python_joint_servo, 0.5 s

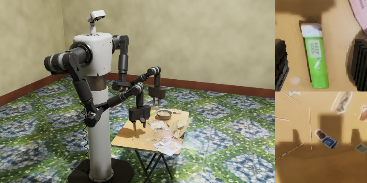R joints -78 102 85 -110 -13 123 43, 423 -212 76, -1 0 -100, -67 -74 1, 64. L joints -96 -115 121 -109 22 126 -91, 418 214 73, 0 -1 -100, 93 -36 0, 41. Camera 938 -1681 895, -32 88 -34, 94 34 0
right.servo_j([-1.362, 1.783, 1.479, -1.927, -0.226, 2.153, 0.747])
right.gripper.move(0.064)
left.servo_j([-1.684, -2.015, 2.104, -1.897, 0.379, 2.197, -1.595])
left.gripper.move(0.041)

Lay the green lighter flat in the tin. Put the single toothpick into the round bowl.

right.servo_j([-1.424, 1.955, 1.274, -1.772, -0.348, 2.015, 1.343])
right.gripper.move(0.056)
left.servo_j([-1.685, -1.956, 2.207, -1.891, 0.269, 2.195, -1.846])
left.gripper.move(0.040)
